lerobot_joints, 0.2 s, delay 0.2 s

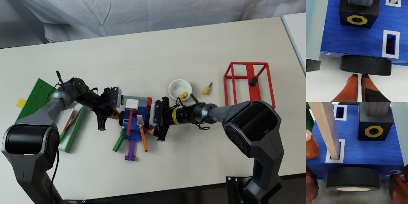R joints 30 115 -45 -67 -36 29, 286 5 32, 20 73 -66, 97 -24 3, 73. L joints -3 118 -69 -37 58 111, 320 127 39, -15 -46 -87, -98 15 10, 0. Camera 9 -5 867, 39 -1 -92, -12 -99 -4
{"right_j1.pos": 30.2, "right_j2.pos": 115.2, "right_j3.pos": -45.4, "right_j4.pos": -67.5, "right_j5.pos": -35.5, "right_j6.pos": 28.8, "right_grip.pos": 74, "left_j1.pos": -2.5, "left_j2.pos": 118.2, "left_j3.pos": -69.4, "left_j4.pos": -37.2, "left_j5.pos": 57.8, "left_j6.pos": 111.1, "left_grip.pos": 0}

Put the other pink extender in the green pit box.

{"right_j1.pos": 27.5, "right_j2.pos": 112.2, "right_j3.pos": -42.6, "right_j4.pos": -70.7, "right_j5.pos": -36.7, "right_j6.pos": 29.7, "right_grip.pos": 75, "left_j1.pos": 1.7, "left_j2.pos": 113.1, "left_j3.pos": -70.8, "left_j4.pos": -33.9, "left_j5.pos": 63.0, "left_j6.pos": 109.6, "left_grip.pos": 0}
